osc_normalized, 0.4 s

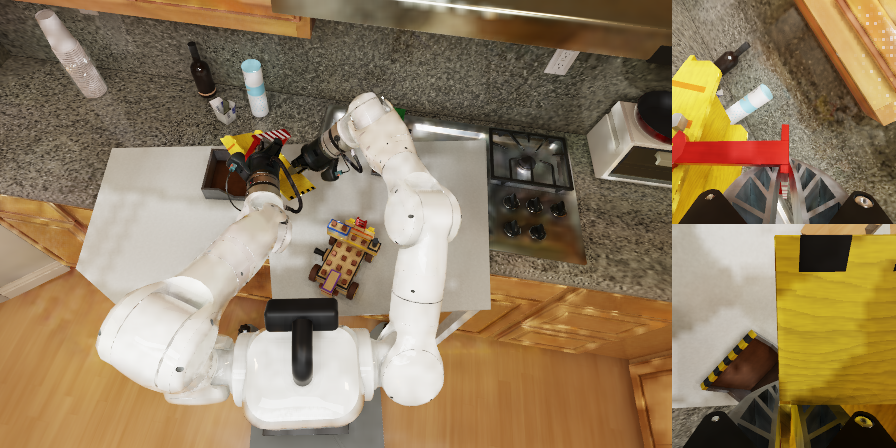R 523 54 227, -2 70 -71, -65 53 54, 5. L 519 103 355, 98 8 -21, 22 -55 80, 5. Camera -117 -39 1085, 48 -3 -88, -3 -100 2

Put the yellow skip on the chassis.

[0.000, 0.000, 0.000, 0.000, 0.000, 0.000, 1.00, 0.054, 0.046, 0.023, 0.000, 0.000, 0.000, 1.00]
